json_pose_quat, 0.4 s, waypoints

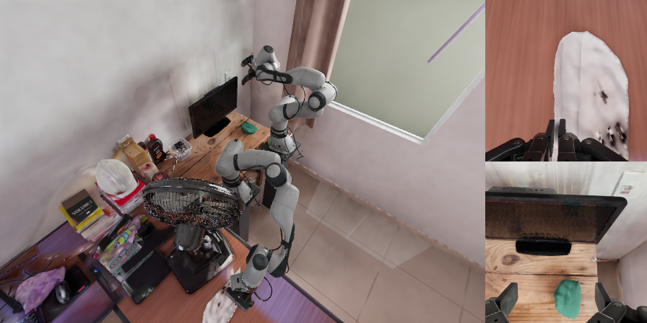R 356 -331 451, 51 0 -86, 1 -100 1, 89. L -475 792 107, 3 42 -91, 100 0 3, 9. Camera -613 931 1477, 39 -49 -78, -78 -62 0
{"right": {"position": [0.356, -0.331, 0.451], "rotation": [0.003, 0.965, 0.008, 0.263], "gripper": 0.089}, "left": {"position": [-0.475, 0.792, 0.107], "rotation": [0.141, -0.690, -0.692, -0.161], "gripper": 0.009}}

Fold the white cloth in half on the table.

{"left": {"position": [-0.403, 0.789, 0.107], "rotation": [0.118, -0.710, -0.669, -0.186], "gripper": 0.000}}
